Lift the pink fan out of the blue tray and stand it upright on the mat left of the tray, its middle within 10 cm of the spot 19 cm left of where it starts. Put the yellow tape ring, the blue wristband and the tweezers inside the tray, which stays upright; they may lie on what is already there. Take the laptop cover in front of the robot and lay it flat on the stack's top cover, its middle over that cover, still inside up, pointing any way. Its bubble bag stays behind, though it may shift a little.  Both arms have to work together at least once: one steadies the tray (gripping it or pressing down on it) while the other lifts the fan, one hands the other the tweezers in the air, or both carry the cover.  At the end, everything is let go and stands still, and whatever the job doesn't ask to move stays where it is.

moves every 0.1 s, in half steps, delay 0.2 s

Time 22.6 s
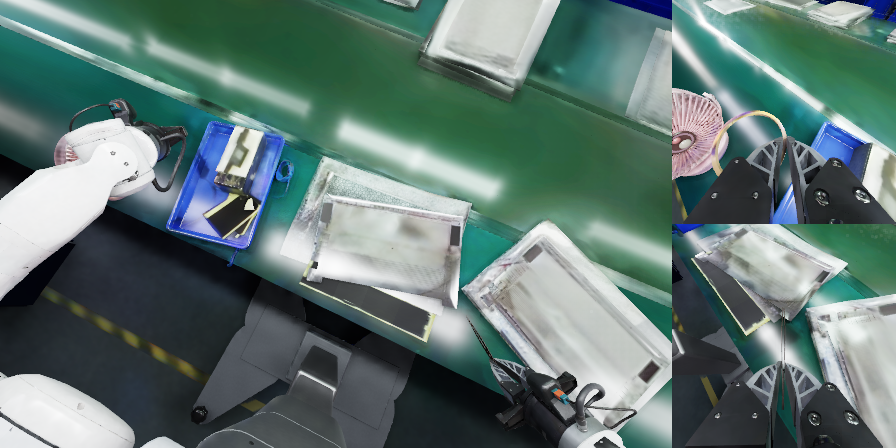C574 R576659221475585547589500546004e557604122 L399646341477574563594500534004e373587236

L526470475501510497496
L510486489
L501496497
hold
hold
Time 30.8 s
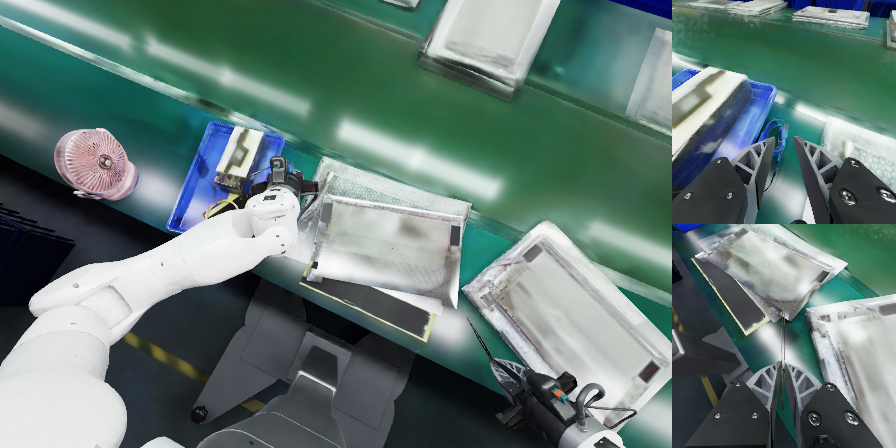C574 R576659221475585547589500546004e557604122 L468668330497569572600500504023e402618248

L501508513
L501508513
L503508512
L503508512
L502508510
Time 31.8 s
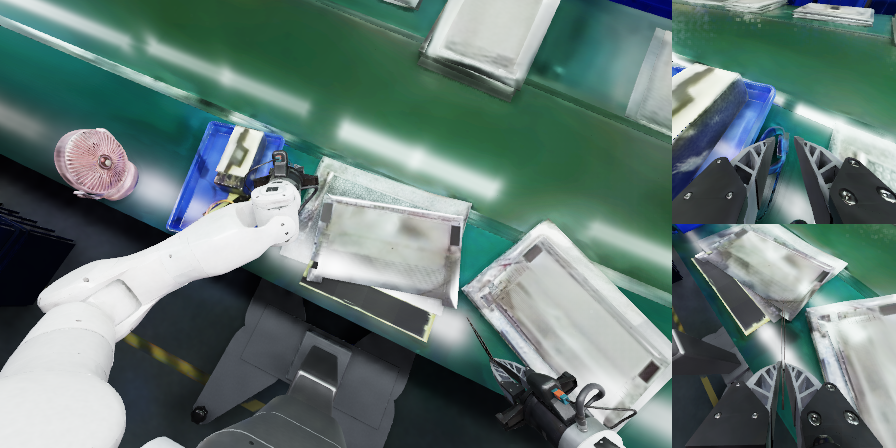C574 R576659221475585547589500546004e557604122 L468673335497569572600500504023e404618249

L502508504
L503506503
L503506501
L503506501
L503508501
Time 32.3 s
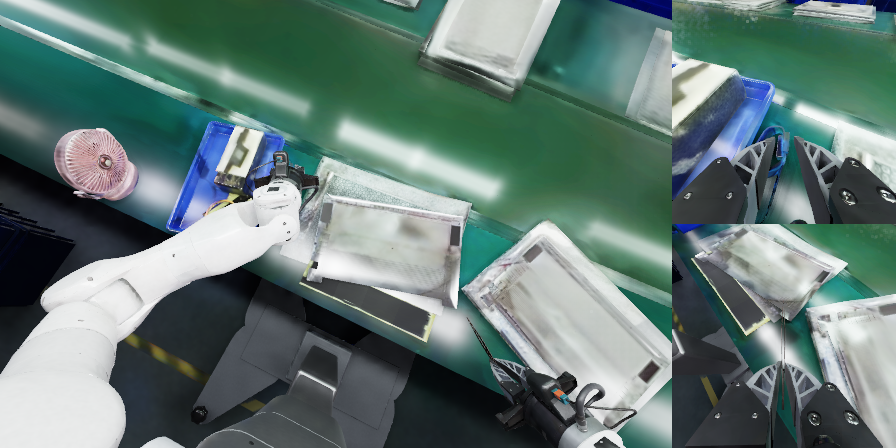C574 R576659221475585547589500546004e557604122 L468675335497569572600500504023e405619249

L502510499
L502510499
L502506499
hold
hold
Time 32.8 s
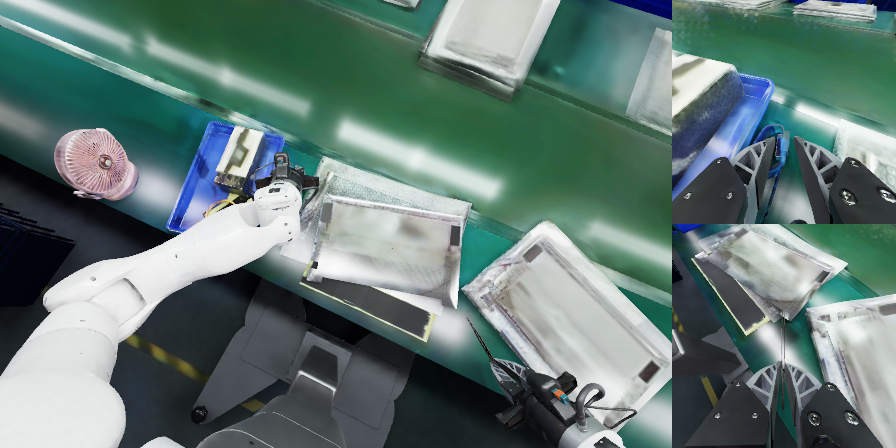C574 R576659221475585547589500546004e557604122 L468676336497569572600500504023e405619249

hold
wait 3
L500500500500500500477
L500500500500500500477
L500500500498500501490
L500502500498500501494
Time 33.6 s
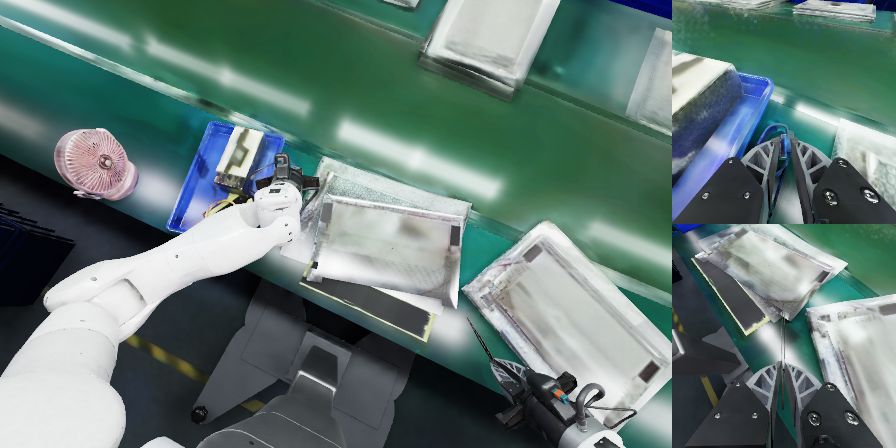C574 R576659221475585547589500546004e557604122 L468676336497569572600500504007e405619249

L500502500500500500495
L500502500500500500495
hold
hold
hold
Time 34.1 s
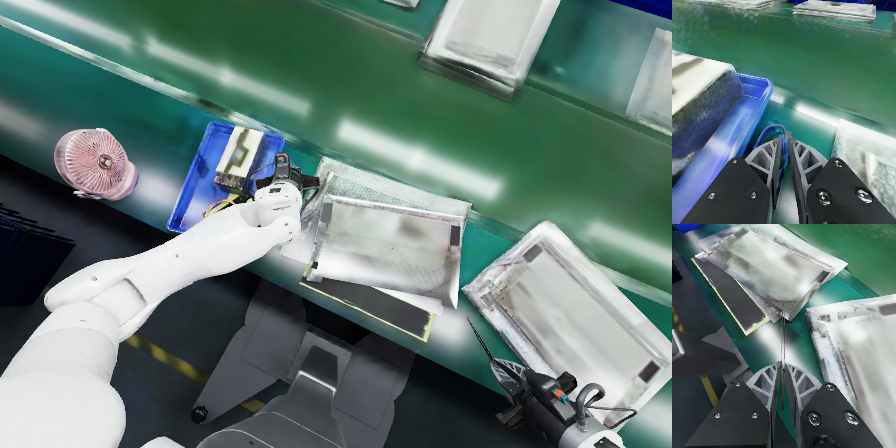C574 R576659221475585547589500546004e557604122 L468676336497569572600500504006e405619249

hold
L499498498
L499496498
L504478498
L508460499
L510428502
L511406504
L508396508
L505396507
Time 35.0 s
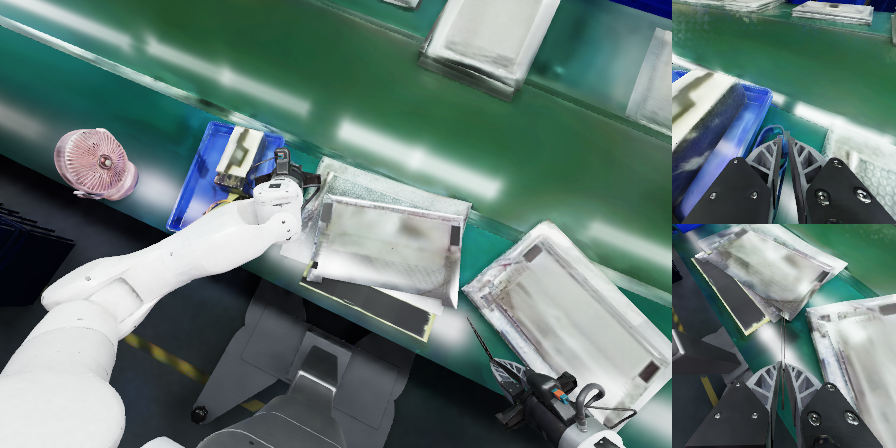C574 R576659221475585547589500546004e557604122 L470668334497570571600501504005e405618250

L501416506
L501438508
L500468504
L500484504
L499494503
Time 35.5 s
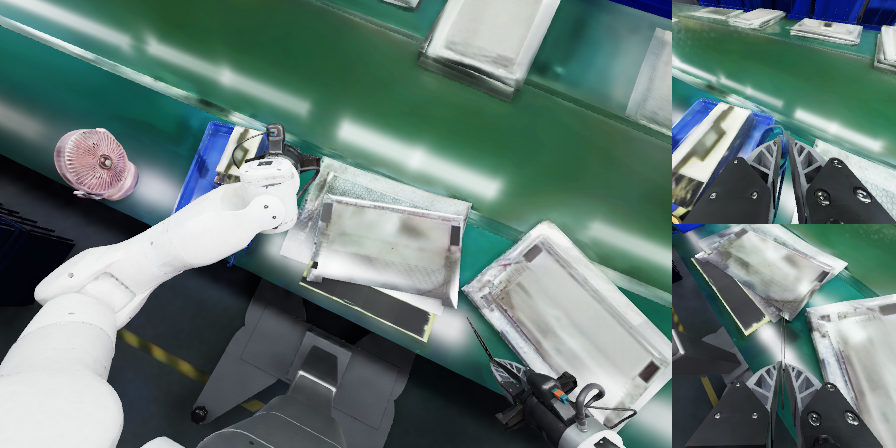C574 R576659221475585547589500546004e557604122 L470649335497570571600500504005e405616254

L499494503
L499494503
L499496503
hold
hold
L501498502e498498501
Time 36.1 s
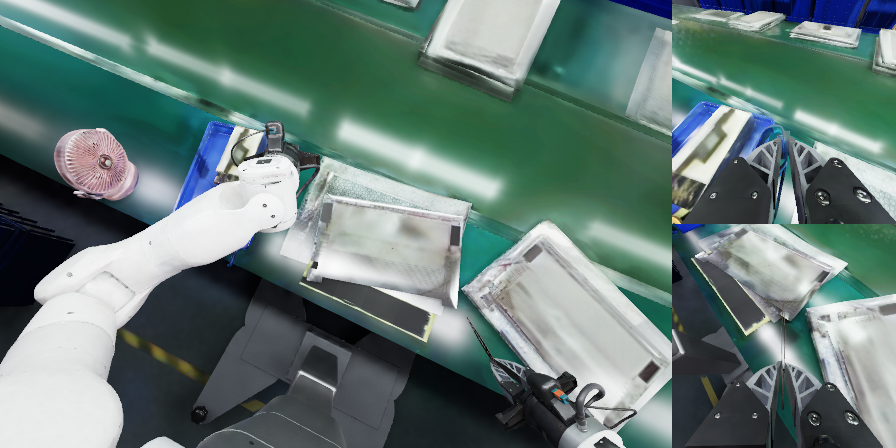C574 R576659221475585547589500546004e557604122 L470648335497569572600500504005e405615254

L506494504503504501496e496492506
L513490505505508502496e494486511
L520486506508512503496e491480519
L522484510509514505496e489472525
L523482512510516507496e489464529
L521480513512518508496e485458531
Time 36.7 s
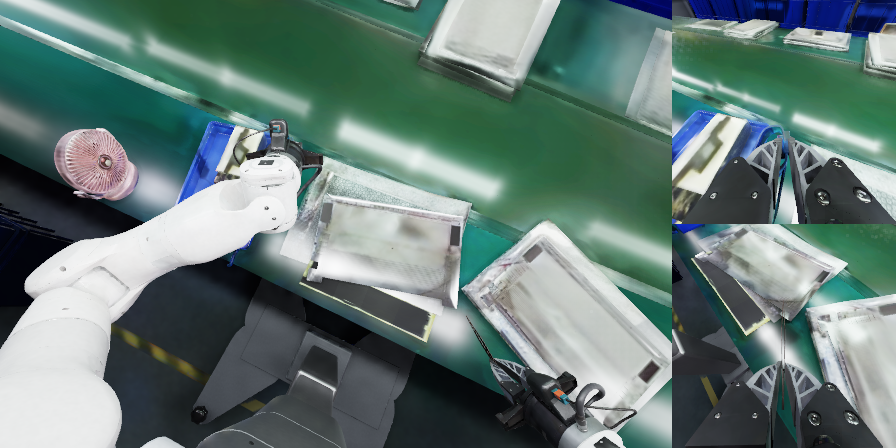C574 R576659221475585547589500546004e557604122 L473645337501566575600503496005e403611258

L515484513513518510496e482452530
L506486515512518512496e480446529
L496490515513518514496e476440526
L481492517511516515496e471436519
L465498515509514516496e469434514
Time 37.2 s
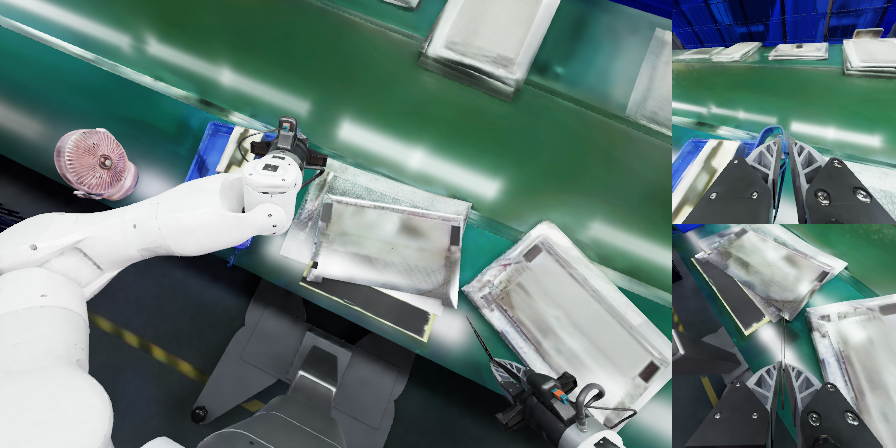C574 R576659221475585547589500546004e557604122 L476642340508558581597513481005e397598264

L451500517509512516496e466432506
L437506515507510516496e463432496
L423510514504506514496e462436488
L410514509501502513496e461440480
L399516505500498511496e459444472
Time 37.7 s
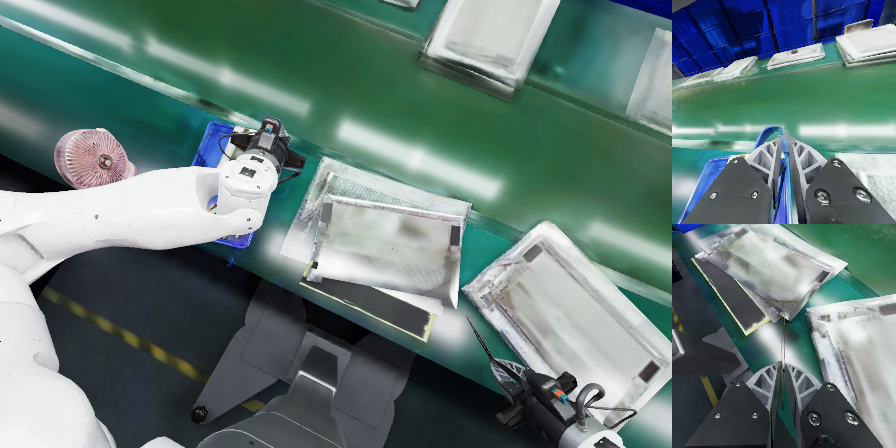C574 R576659221475585547589500546004e557604122 L464643343509554583593526473005e389584265

L394520497497496508496e460452463
L392524488495494504496e458458455
L395526481494492501496e461468452
L402532471492492497496e463476446
L411536463490490493496e467484445
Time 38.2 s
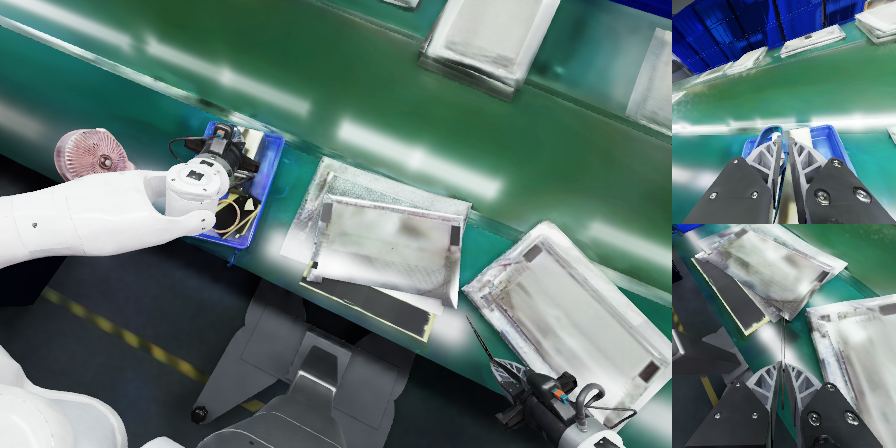C574 R576659221475585547589500546004e557604122 L436649342502558582592531475005e378571255

L422544451490488491496e471492445
L437546447490490487496e475502443
L453546444489490485496e477512442
L473540449492490482496e481518447
L489540450494492481496e486518454
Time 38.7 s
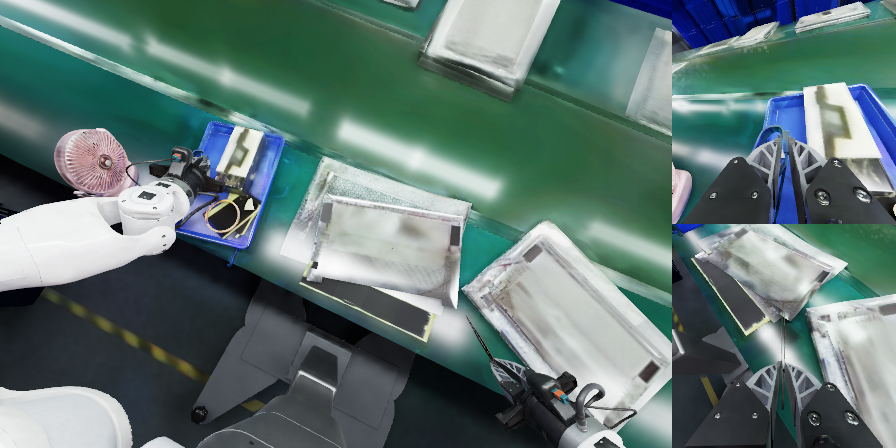C574 R576659221475585547589500546004e557604122 L418659331500564577596522481005e372568243

L494538452492494482496e490520458
L503534457493496484496e493520464
L508528464495496485496e496518471
L513524470496496486496e497516479
L513516479496498491496e500514485
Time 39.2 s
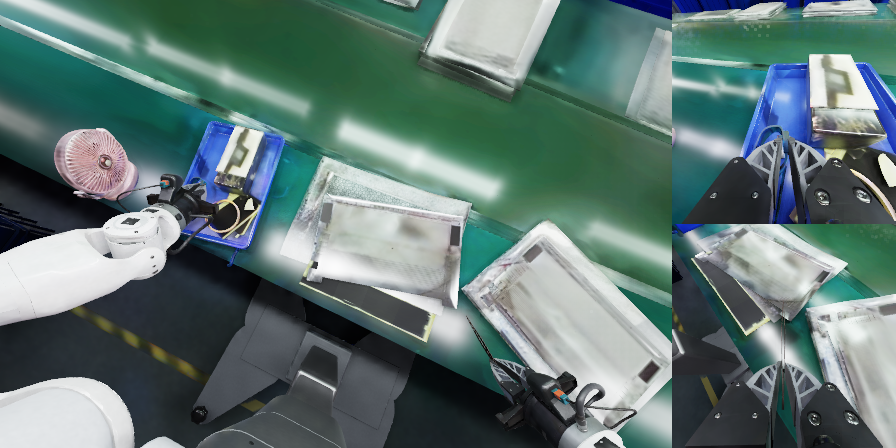C574 R576659221475585547589500546004e557604122 L415669319506569572599506486005e369573232

L510508487e500508491
L505504496e500504496
hold
hold
hold
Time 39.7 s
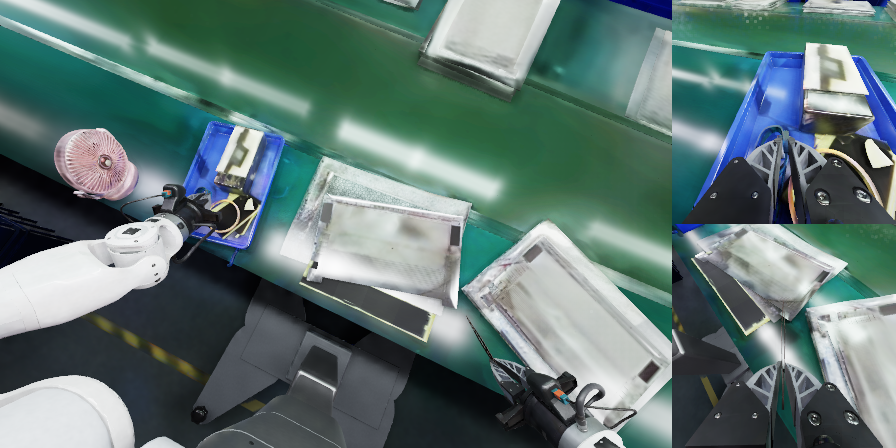C574 R576659221475585547589500546004e557604122 L417671315509570571599500487005e368575229

hold
L499502498500500500520
L499500498500500500520
L500500500502500499514
hold
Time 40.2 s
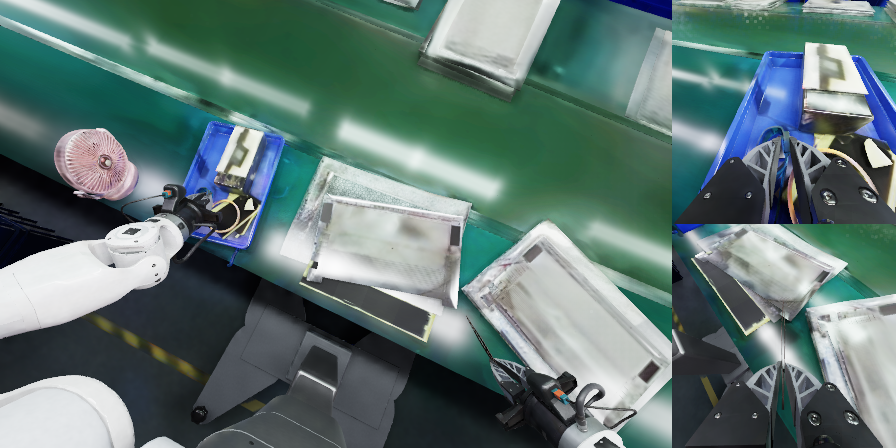C574 R576659221475585547589500546004e557604122 L417672315509570571599500487016e368575229

hold
hold
hold
L501496502
L500496500
L500478500
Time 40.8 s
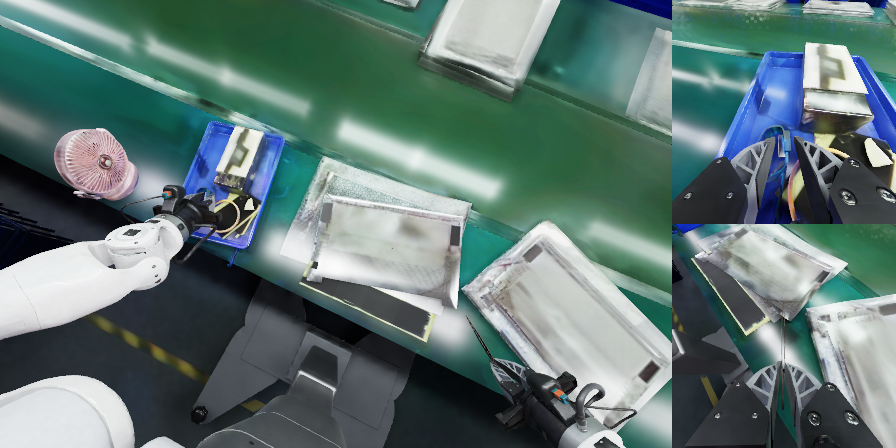C574 R576659221475585547589500546004e557604122 L417672315509569572599500487023e368575228

L501462497
L503432501500512500500
L502414499500524500500
L495404502502528499500
L495408502502532499500
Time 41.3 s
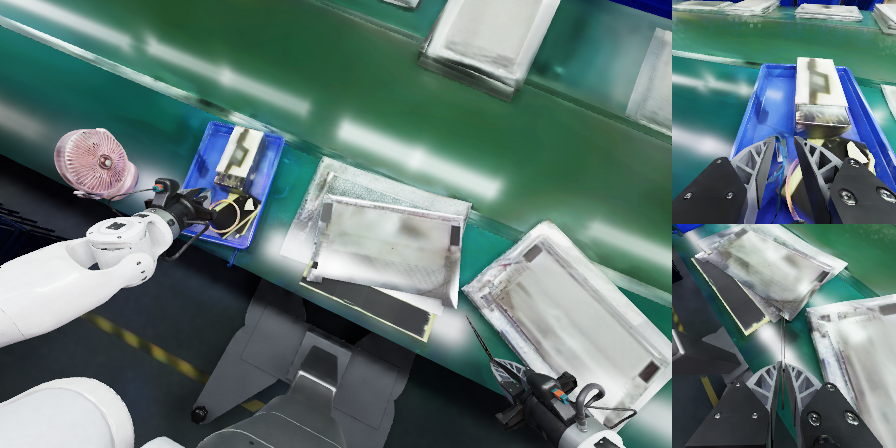C574 R576659221475585547589500546004e557604122 L418662315514570570598500480023e367575219

L495416502503534501500
L494424501501534502500
L492442501501532502500
L491456504501530502500
L492478501501516502500
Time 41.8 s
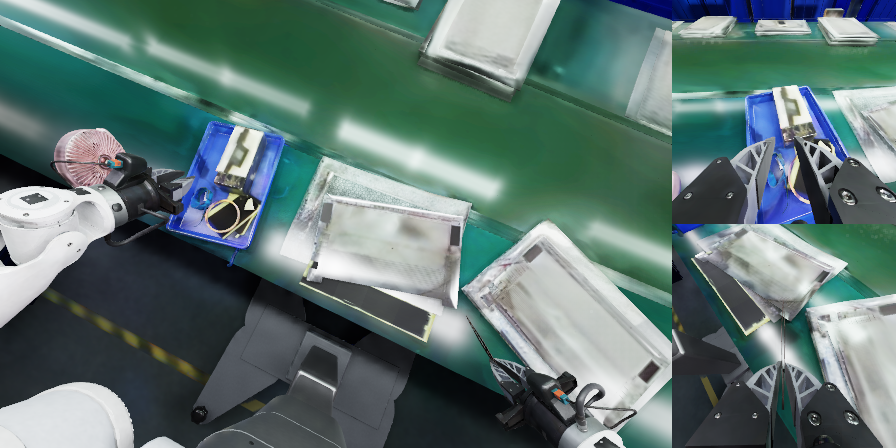C574 R576659221475585547589500546004e557604122 L419639315538569561585499447023e367569207

L493494503
hold
hold
R499500503e498502501
R494504511503502503497e498510505
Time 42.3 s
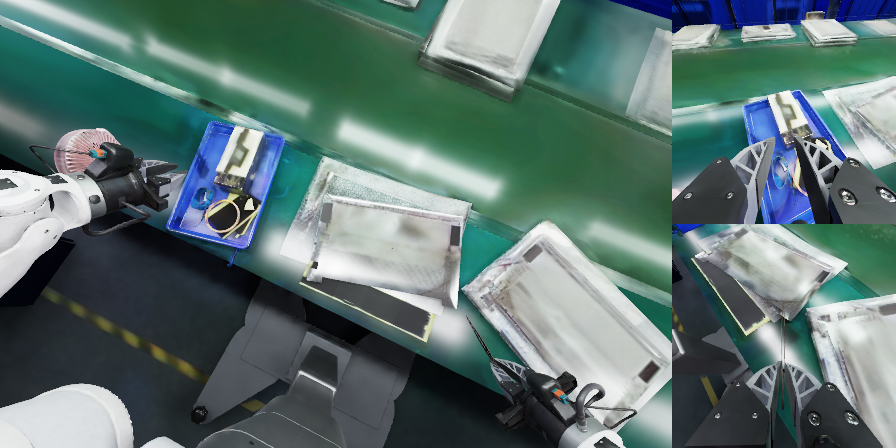C574 R576659221476585547589500546004e557604122 L418636315542569558581500441023e367567206

R485508526506504508497e497520512
R476512541508506514497e496532521
R470512557510506518497e497540532
R459512571514506522497e494548542
R450510585515506524497e494552551
R438508597514504527497e496556561
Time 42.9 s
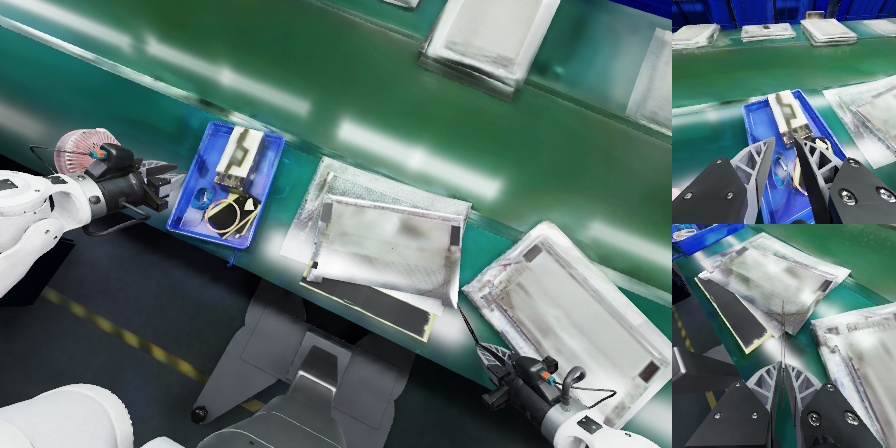C574 R570662230468579552590507544004e556610127 L418637315542570558581500441023e367567206

R426500611516502526497e497558573
R415490620516498526497e498556584
R401482627514492527497e501552596
R390472632513488525497e504548608
R378462630512484523497e505538616
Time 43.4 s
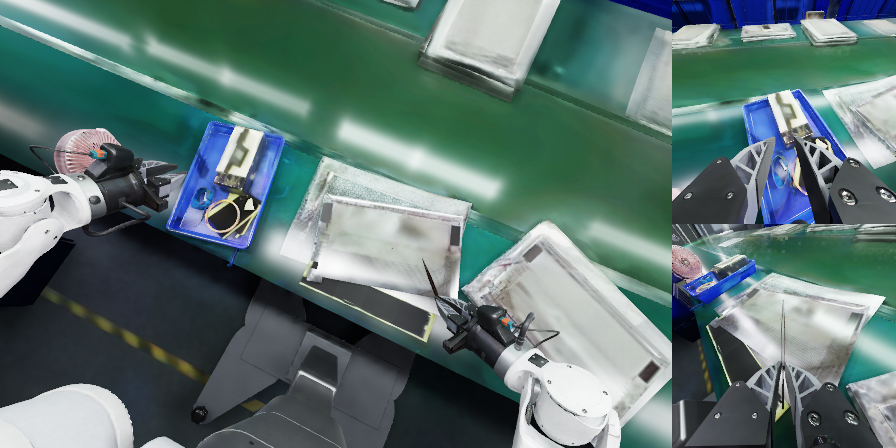C574 R550664255451564560586524545004e555623144 L418637315542570558581500441023e367567206

R369452623511480519497e506528622
R362448613507476512497e506518628
R359446601507472506497e506506633
R360446588508470499497e506492633
R368450571507468490497e505480631
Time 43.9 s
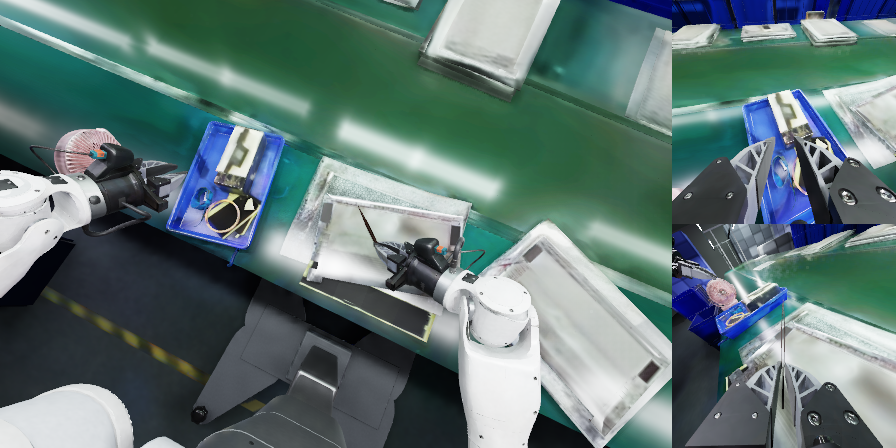C574 R516657283431551552572535560004e556630172 L418637315542570558581500441023e367567206

R376458557504468485497e504468627
R391468546505472481497e503458621
R409478536504474474497e503450610
R428488530504476470497e499444603
R446494526507478466497e497440593
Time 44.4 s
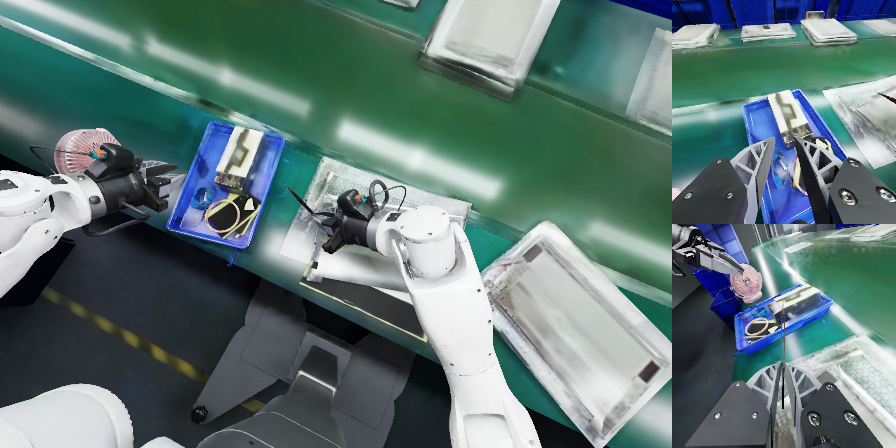C574 R482651296427561531555526579004e557623203 L418637315542570558581500441023e367567206

R465502524507482466497e496440580
R482506523508486468497e496442570
R494506522506488469497e495446557
R503506521505490472497e493450549
R504502520507494477497e495458537
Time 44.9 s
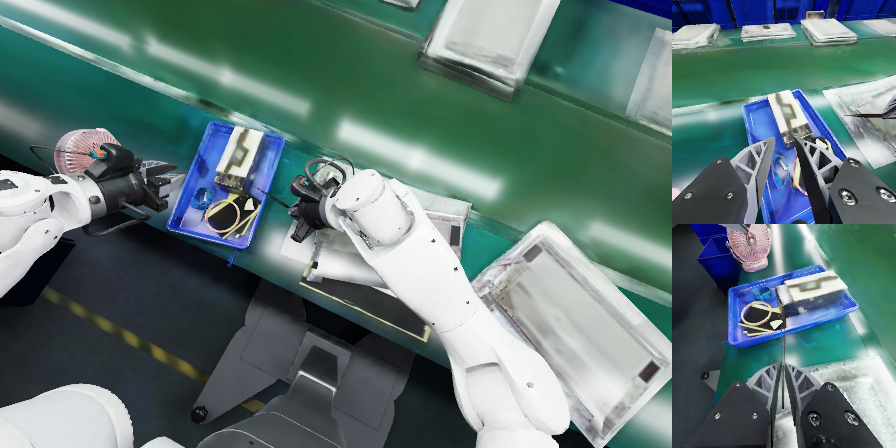C574 R474654300441577524548510587004e557611221 L418637315542570558581500441023e367567206

R507500516505496482497e496470526
R507500510502498490497e496482515
R502498505e499492507
hold
hold
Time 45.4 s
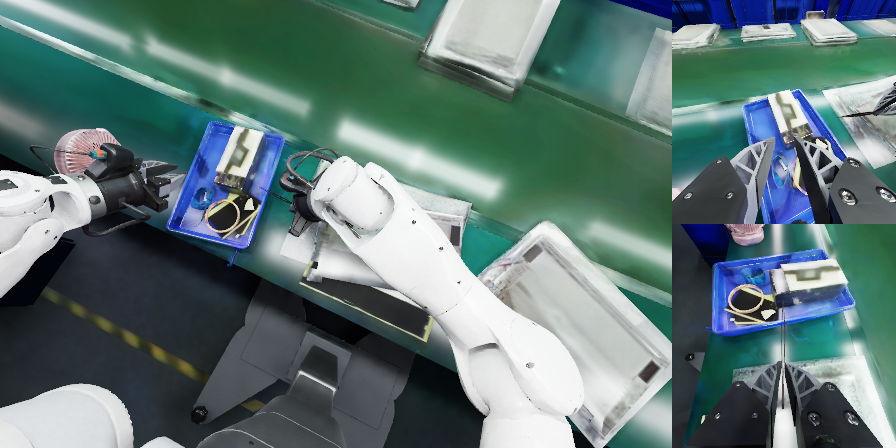C574 R475655303452585524545500589004e556604228 L418637315542570558581500441023e367567207

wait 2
L506498504500504500500e499500507
L522498514502512499500e496498526
L543496527505526498500e495496553
L563498534507540497500e496494576
L578504533507550497500e501494596
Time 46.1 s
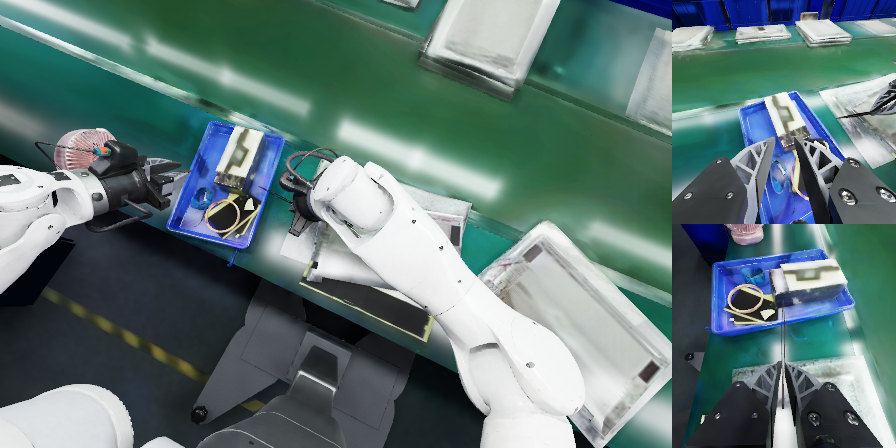C574 R475655303453585524545500589004e556603228 L423636317549568555575500433023e367567213

L591508523505560498500e509496610
L598514509504568500500e521500617
L600522498503574501500e532502622
L595530482502576504500e544506620
L578534470501574506500e553510610
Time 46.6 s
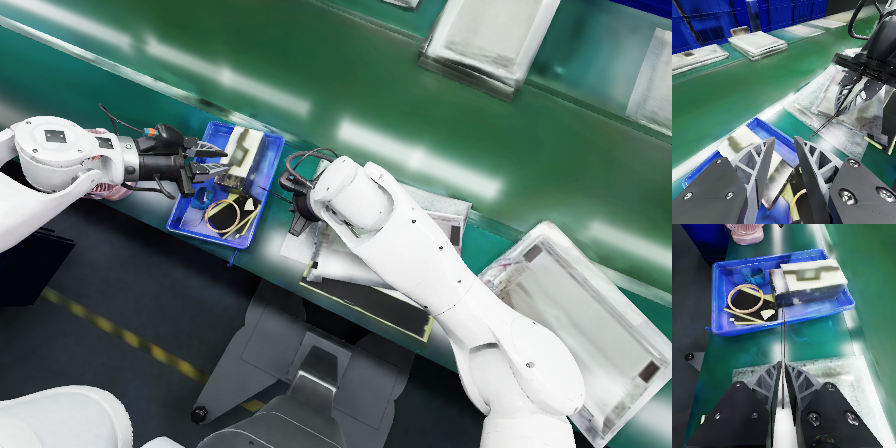C574 R475655303453585524545500589004e556603228 L444638321572565526532503405023e370566236

L564538461497570508500e556514598
L547536464498564510500e559512583
L535530469500554509500e553512566
L522524480499538507500e542510547
L512514488498522505500e525508528
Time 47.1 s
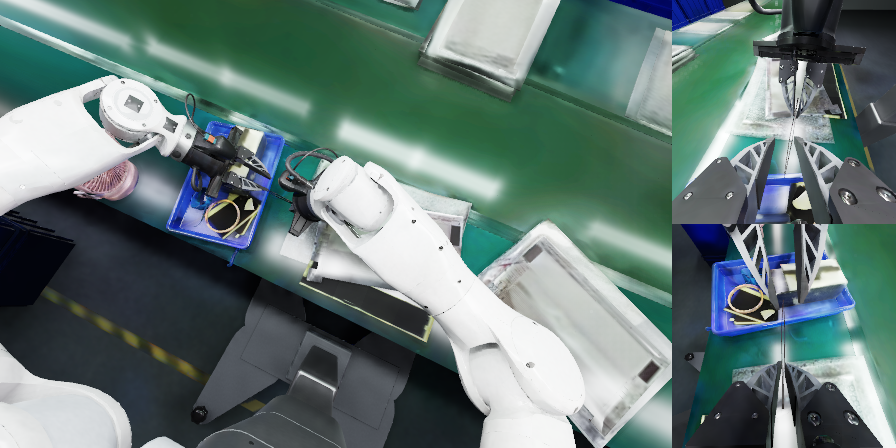C574 R475655303453585524545500589004e556603228 L462648310567570475464501407023e383569261

L505506496501508502500e511504510
hold
hold
L503498503
L503498503
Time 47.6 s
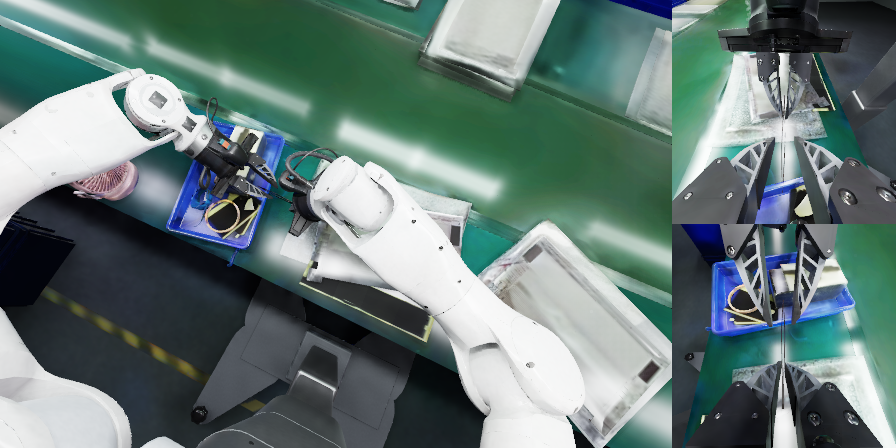C574 R475655303453585524545500589004e556603229 L463650309563571468455500411023e387570266

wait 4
R500488500
R500476500
R498466501
R499462503
R499476503
R504492505
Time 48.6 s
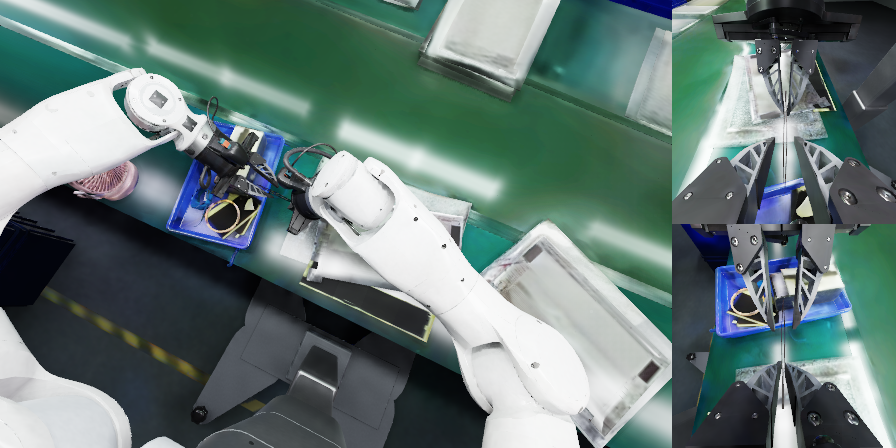C574 R475651303453585524546501589004e556602229 L464650309563571468455500411023e387570267

R504500500
hold
hold
hold
L500500500500500500477
